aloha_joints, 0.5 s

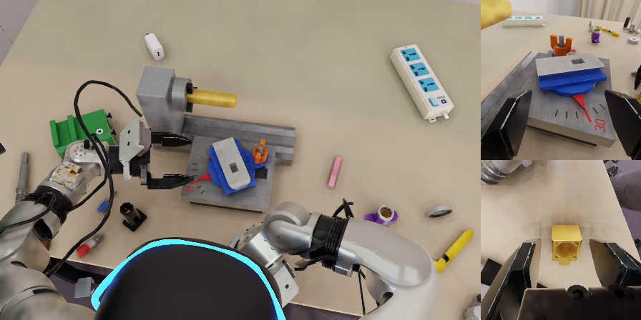R joints -81 -34 83 -9 -59 -56 45, 207 8 22, 11 19 -97, -85 53 1, 46. L joints -41 56 -42 31 -59 -14 -63, 325 142 97, 38 -90 -22, -92 -39 2, 70. Camera 46 -38 710, 44 13 -89, 28 -96 0
[-0.715, 0.979, -0.734, 0.546, -1.037, -0.239, -1.107, 0.86, -1.417, -0.588, 1.454, -0.152, -1.038, -0.971, 0.781, 0.57]

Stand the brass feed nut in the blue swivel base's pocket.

[-0.715, 0.979, -0.734, 0.546, -1.037, -0.239, -1.107, 0.86, -1.405, -0.574, 1.462, -0.130, -1.067, -0.966, 0.766, 0.00]
